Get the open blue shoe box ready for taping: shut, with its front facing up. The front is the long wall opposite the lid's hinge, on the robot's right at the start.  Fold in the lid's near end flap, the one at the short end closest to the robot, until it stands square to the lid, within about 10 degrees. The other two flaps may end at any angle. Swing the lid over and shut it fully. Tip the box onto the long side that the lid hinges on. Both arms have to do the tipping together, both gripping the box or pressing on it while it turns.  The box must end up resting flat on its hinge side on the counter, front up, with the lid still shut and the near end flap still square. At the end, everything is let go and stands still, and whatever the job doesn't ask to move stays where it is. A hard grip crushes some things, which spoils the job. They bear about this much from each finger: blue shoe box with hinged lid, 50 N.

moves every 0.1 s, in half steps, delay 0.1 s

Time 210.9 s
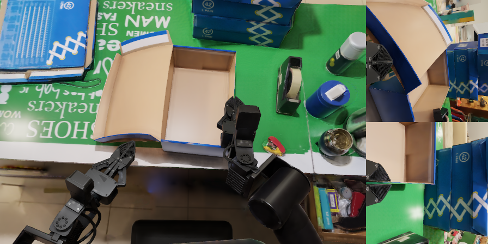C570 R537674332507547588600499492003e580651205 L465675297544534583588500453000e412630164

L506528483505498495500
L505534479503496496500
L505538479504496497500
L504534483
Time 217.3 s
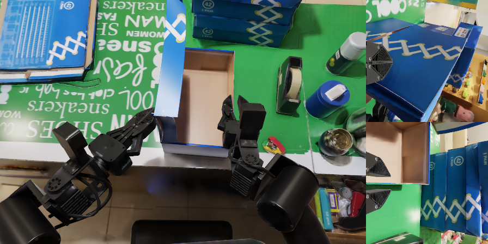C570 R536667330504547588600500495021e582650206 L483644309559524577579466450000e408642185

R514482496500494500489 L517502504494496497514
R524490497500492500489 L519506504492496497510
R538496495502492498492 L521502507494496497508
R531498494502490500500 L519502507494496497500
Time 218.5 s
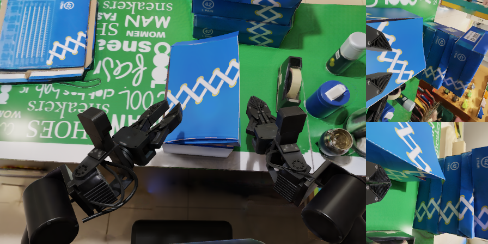C570 R547664327486545588599501515000e601638198 L495645314555531577580453462039e420651196

R513514492500490498500 L523514519492496497500
R511514492500488498500 L523514519492496497500
R507516493500488500500 L521514517489496495536
R503520492500488500500 L517516520489494493536e506504529
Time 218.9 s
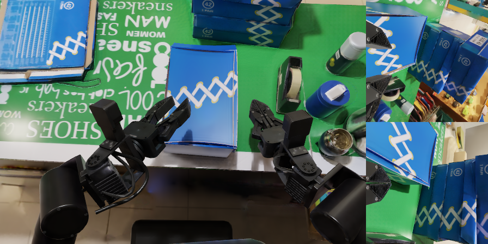C570 R549666325478545587597501524000e605635195 L499647318554534577580449467049e424653202

R501522490500488498500 L517518522489494493526e496502531
R499522492500488498500 L517524520490496497509
R499522492500486500500 L515520522490496497500
R499518492500490500500 L512514515492498497500e497500525
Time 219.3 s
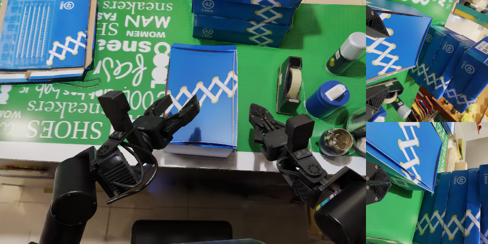C570 R548669324472545585595501531000e607632194 L501649322552537577579444474080e426654207

R499516494500492498500 L508516513494496497523e487498522
R491514493500488500500 L506526513492496499523
R491514493500488500500 L508530513490498497517
R493514495500490500500 L506524513492496497507
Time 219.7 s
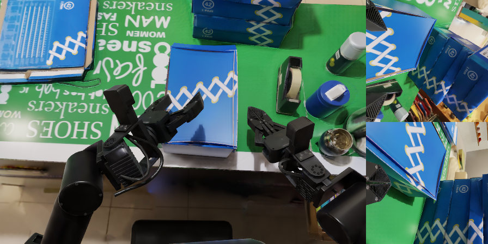C570 R547672323463544582591501540000e610629194 L503652326551540576578440479099e426654212

R493514495500490500500 L504522512492496497500e490498517
R496512497500492498500 L505520509492496497500e481496521
R496508499502494498500 L501520508494498501500
R494504497502492500500 L505518505494498499500
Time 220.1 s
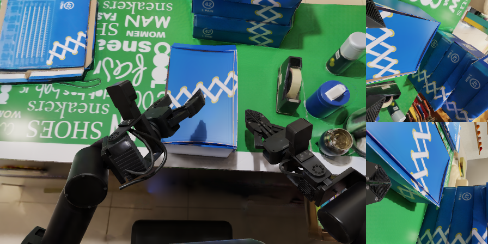C570 R546675322458544580589500546000e611628195 L504655328550542576576437485103e425654215

R491508495500490500500 L503518506492496497500
R494508499500490500500 L505518505489496495500e492498515
R494506499500490500500 L503516506492496497500e486496518
R496504499502492500500 L501518504494498501500
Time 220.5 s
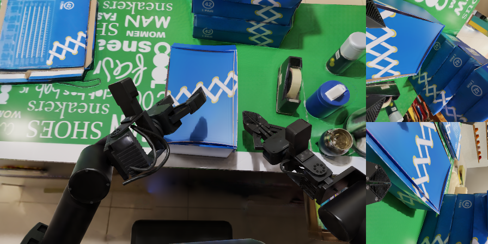C570 R544676321453543577586501552000e611628196 L505657330550544575575434490103e426654217

R494504499502492500500e498504502 L502516502494498499500
R494506499500492500500 L503516504494498499500
R496504501 L503512504494498499500e489496512
R496502501500494500500 L500512502e483494510
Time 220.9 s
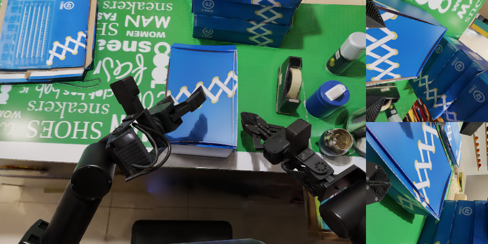C570 R543677321448543574582500557000e612628197 L505659331549547574574433493103e425654219

R492502499500490500500 L500516498
R494500503502492500500 L499520496
R494502501502492500500 L499520496
R494502499500490500500 L499522496
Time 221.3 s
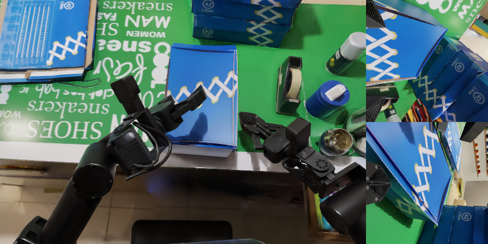C570 R541677320444542571579501562000e612628198 L505659331549547574574433494103e423653220

R494502501500492498500 L499522496e486496500
R494500503502492498500 L499520496e484496502
R494500501 L499516496
L501510496
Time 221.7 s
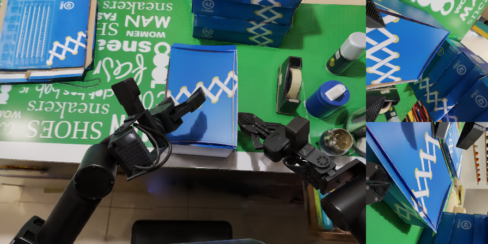C570 R540677320440542568575500566000e613627200 L505662331548547574574433494103e421653220

L499510496
L499510496
L500510498
L500510498
L500508498
L500508498
L500508498
L500508498
L500506498
L500506498
L500506498
L500506498
L500506498
L500506498
R490502499 L500508498
R478502501 L500508498
R474490502 L494508499
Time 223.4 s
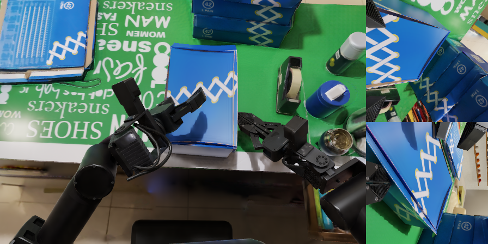C570 R539678320440543568575499566000e613628201 L505662331549547574574433494103e421653220

R478478503 L488506500
R476468501 L484506498
R474466500498498502500 L482506498
R474466500 L483506496
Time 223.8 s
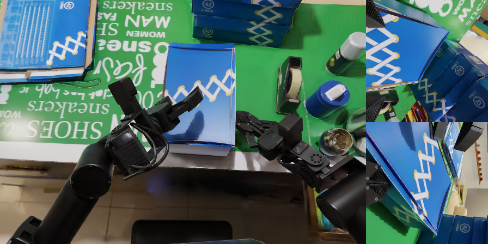C570 R536675321441544568575500566000e612628202 L503661332548547574574433494103e420652220

R474464502 L485506496
R476466499 L487506496
R474468500500498500500 L487508496
R472470500 L487508496
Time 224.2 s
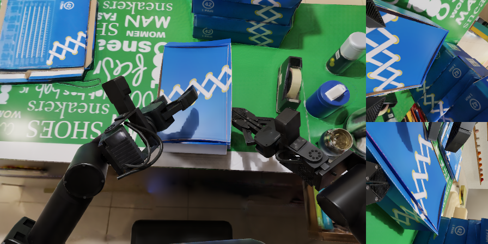C570 R533670321441545567575500566000e612628204 L500661332548547574574433494104e418652220

R470468500 L485510496
R469472498 L487510494
R467472498498498502500e485516512 L487510494
R467474498 L487510494
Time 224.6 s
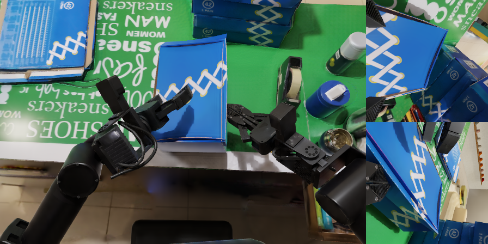C570 R529666322442546567575499566000e612629207 L496661333548547574574433494104e415651219

R469474496 L489510493
R469476496498498502500 L491512493
R467476496 L489512493
R465474497 L487514494
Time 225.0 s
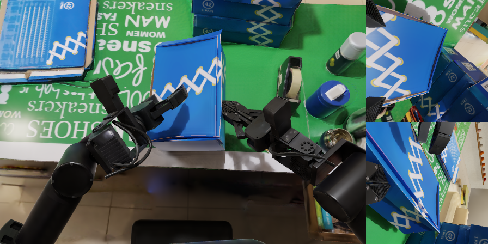C570 R525661323442547567576499566000e610631210 L493661333548547574574433494104e413650218

R465476495498498500500 L489514493
R465478495 L491514493
R463476495 L489516493
R471484494 L495514493
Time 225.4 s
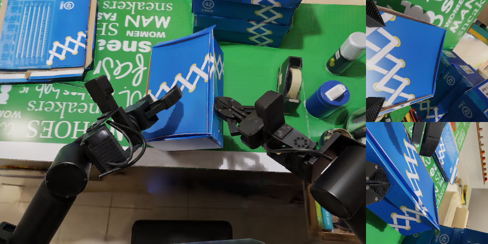C570 R521657323443548567576498565000e608634214 L490662333547547575574433494105e411649218

R469486494 L495514493
R467486494496498501500 L495516491
R463484495 L493518491
R463484495 L493518491
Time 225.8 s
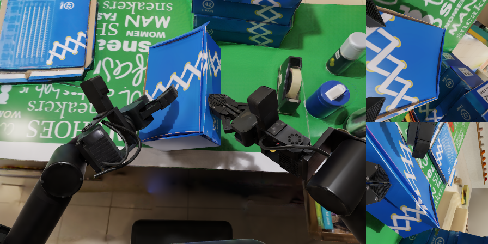C570 R516654324444548567576498565000e605636219 L487663334547547575575434494105e409648217

R463486495 L495518491
R463488495496496501500 L495518491
R471492494 L501516490
R471494494e470518518 L497512490
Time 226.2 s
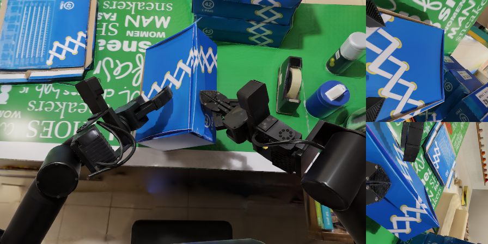C570 R511650324443549566575499566000e600639224 L484664334547547575575434494105e407647216

R465494493e464520519 L489510491
R458494491496498503500 L483510492
R458494491494496501500 L483510492
R457494492494496501500 L483510492
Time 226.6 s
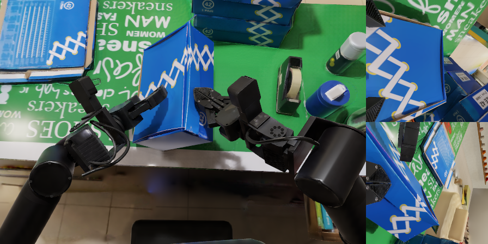C570 R507648325444550567576498565000e594641228 L480664334548546575574433494105e405646215

R457494492 L481510493
R456496490496496501500 L481510493
R464500489496496501500e489498522 L489510491
R464502489496494503500e495494523 L489512491
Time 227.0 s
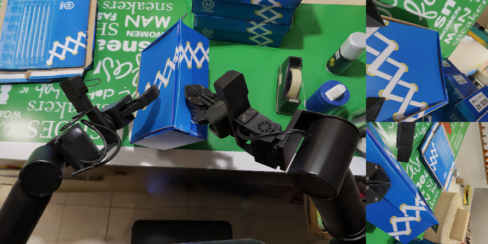C570 R502646325445551567576498564000e588643233 L476664335548546575574433494105e402644214

R462504489496494501500 L487512492
R458504490494496499500 L483514492
R456504490494496499500 L481514493e497498490
R456504490494496501500e485494526 L481516493e497498490
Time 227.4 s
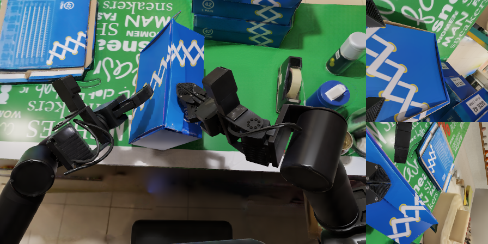C570 R496644326445551566576498565000e584643238 L471664335548546575574433494105e399643213

R458506490494496501500e496490527 L483516492
R460508489496494499500 L485514492
R470508488496494499500 L493512491
R470510490494496499500 L493514491
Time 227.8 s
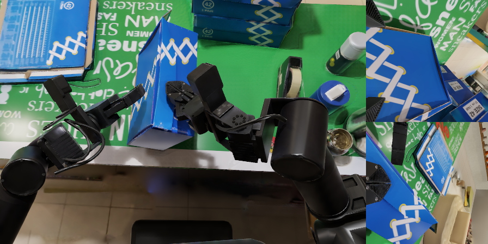C570 R490643326445552565576499565000e581642244 L466665336547547575574433495105e398642212

R464512491494496499500e495490523 L489516491
R460512489496496499500e502484526 L483518492
R464514491496496497500 L485518492
R464516491496496497500 L485518490
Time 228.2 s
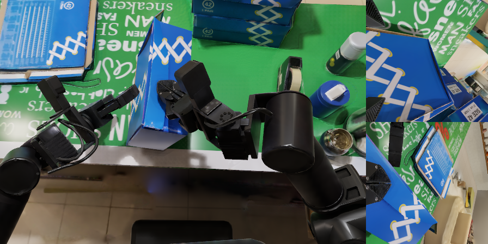C570 R485643327445553565576499565000e579640248 L461667336547547575574433495105e396640211

R464516491496496499500 L487516492
R468516490496498499500e499486520 L489514491
R477516491496498497500e507482523 L495512491
R481516493495496495500 L497512492
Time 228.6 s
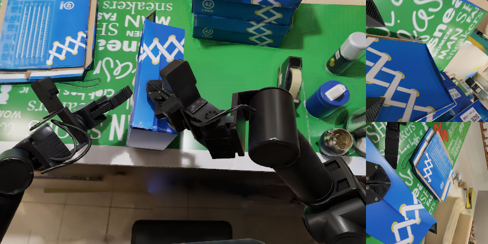C570 R479643327445553564576500565000e576639251 L457669336547547575575434495105e394639210

R481516493496496497500 L495510493
R481516493 L493510493
R483516492e503492510 L495510495
R485518492e506488511 L496508497
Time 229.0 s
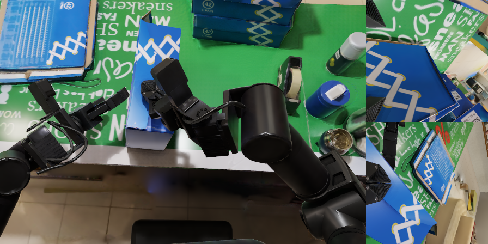C570 R475644327445554563575500566000e575638254 L454672336548548574575433495104e393638209

R489516495 L497504496
R491516495 L497502496
R491514495 L496502499
R491514495496500497500 L496502499
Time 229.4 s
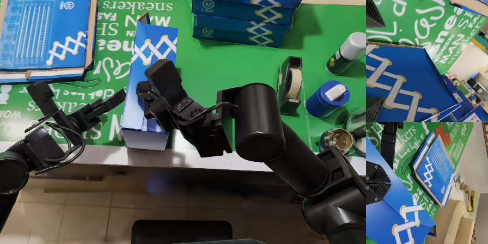C570 R473644327444554563575500567000e575637255 L452673335548548574574433495104e392637209

R493514495 L496500501
R493514495e505490509 L496498501
R494514497e508488511 L496498501
R494514497 L496498501
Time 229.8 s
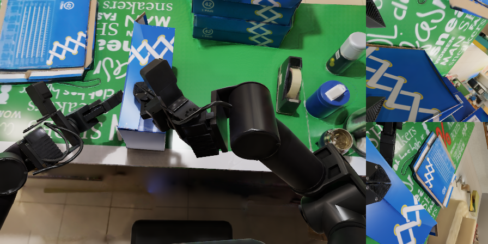C570 R471645326445556562575501566000e574636257 L451675335548548573575434495104e392637209

R494512497 L496496501
R494512497 L496498503
R494512497 L496498503e506504499
R494512499 L494496503
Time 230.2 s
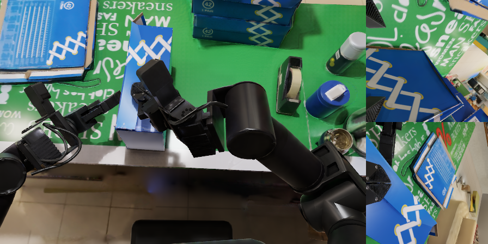C570 R470646326445556562575500566000e574635258 L449676335548549573575434495103e392637208

R494510499e501490510 L496494503
R498510498e503490510 L498494502
R502508498 L502492502
R502506500 L502492502
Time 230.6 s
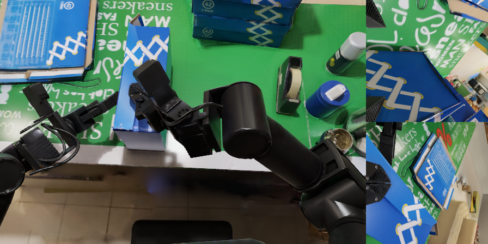C570 R468646326445556562575500567000e574634259 L448676335548549573575434495103e392637208

R504506499 L502492502
R504506499 L504492501
R504506499 L502494502
R502506500 L502494502
R502506500 L502496502
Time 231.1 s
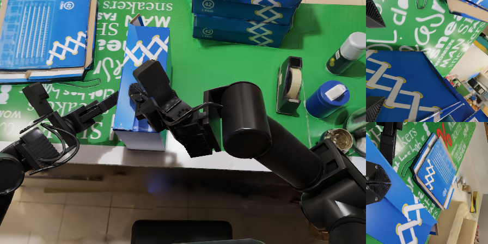C570 R468646326445556562575500567000e574634259 L448676335548548573575434495103e392637208

R502506500
R502506500
R502504500
R502504498
R502506500
R504494499498500498530 L490496499
R506482499498500498530 L479492497
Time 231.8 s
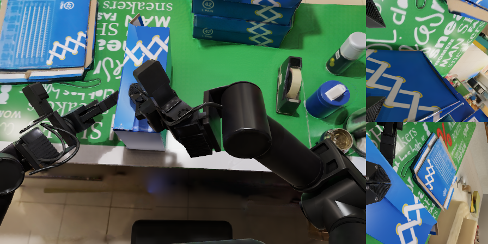C570 R468646326445556562575500567000e574634259 L448676335548548573575434495103e392637208

R502472500500500500523 L471496494
R496466499502498502509 L473500494
R494470503 L481502494
R500468500503500504540 L483496492
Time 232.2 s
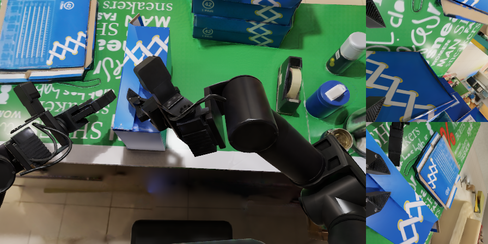C570 R471645326446559561575499567029e573633260 L445673335549547574574433494103e390635207

R507466495501500504540e515484510 L482488488
R509462495503500504540e520480511 L482482486
R514464500504500501532 L482484486
R509464495503500504521 L480484487
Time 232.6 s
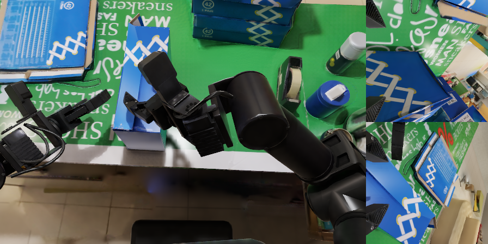C570 R473640325446559561575500566069e576630262 L442670333549547574574433494103e388633206

R514462496503500504511 L480484487
R511466494 L482486486
R504474501 L489496491
R498484502 L493504495
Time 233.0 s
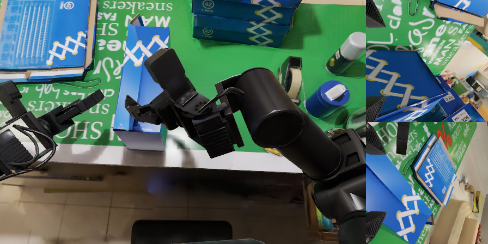C570 R476636323446558561574500567089e578629263 L439665331549547574574433494103e386630203

R496488501 L496506497
R496488501 L496504499
R494488501 L496504499
R494488499 L496504499
R496492499 L496504499
R496494501 L498504500
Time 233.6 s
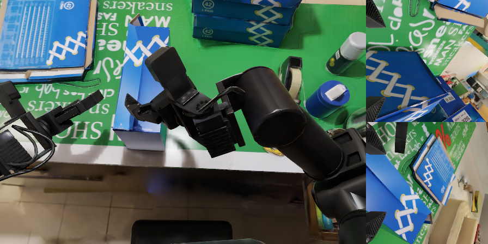C570 R476634324446558561574500567089e578628263 L439666331549548573574433494103e386630203

R498496500
hold
hold
hold
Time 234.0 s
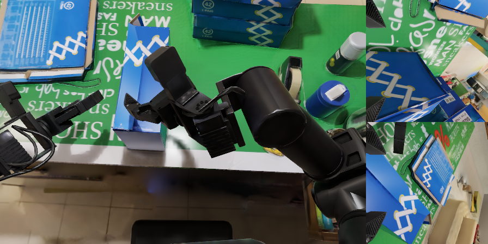C570 R476634324445557561574500567089e578628263 L439666331548548573574433494103e386630203

hold
hold
hold
hold
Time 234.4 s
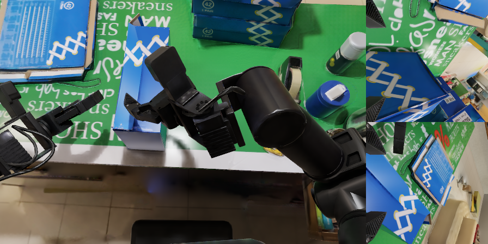C570 R476634324445557561574500567089e578628263 L439666331548548573574433494103e386630203

hold
hold
hold
hold
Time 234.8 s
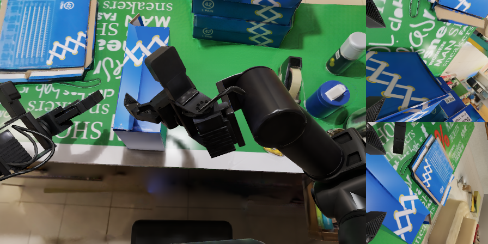C570 R476634324445557561574500567089e578628263 L439666331548548573574433494103e386630203

hold
hold
hold
hold
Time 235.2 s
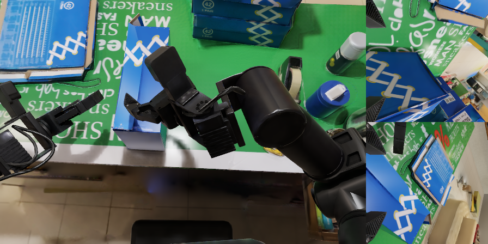C570 R476634324445557561574500567089e578628263 L439666331548548573574433494103e386630203

done
